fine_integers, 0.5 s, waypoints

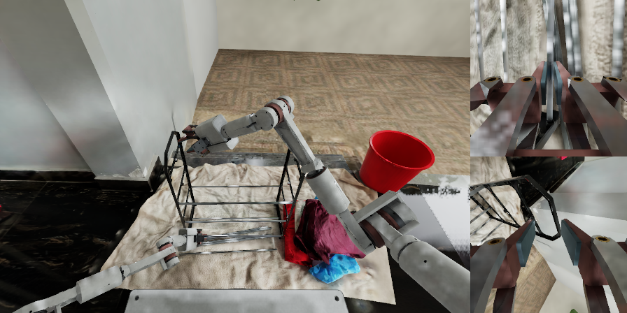R 622 152 591, 43 67 -61, 27 54 79, 34. L 589 153 37, 46 -31 -83, -88 -2 -48, 8. Base. Camera 113 1 1051, 71 0 -71, 0 -100 0
62240,15218,59135,6510,25108,12209,3370,58936,15270,3685,-19748,21030,-8558,807,0,0,0

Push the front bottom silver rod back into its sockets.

60540,12996,58775,6255,25234,11775,3400,58936,15268,3685,-19748,21031,-8558,453,1,0,1
